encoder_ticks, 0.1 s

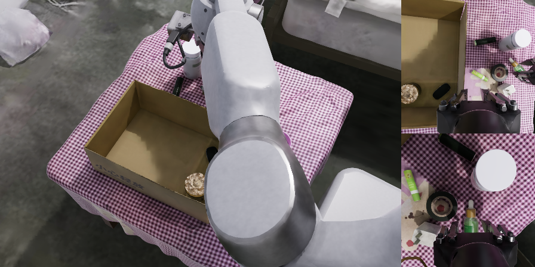R joints 11 86 -127 25 95 -33 -39, 603 -190 13, 0 0 -100, 79 -62 0, 47. L joints -2 -72 52 -71 -146 27 -67, 534 -10 141, 9 -17 -98, 15 -97 18, 26. Camera 284 457 869, 27 -43 -86, -85 -53 0
2176,3024,607,2328,3131,1677,1601,47,2029,1230,2635,1242,385,2356,1288,26

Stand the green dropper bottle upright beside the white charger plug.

2176,3024,607,2328,3131,1677,1601,46,2016,1259,2654,1218,410,2452,1316,27
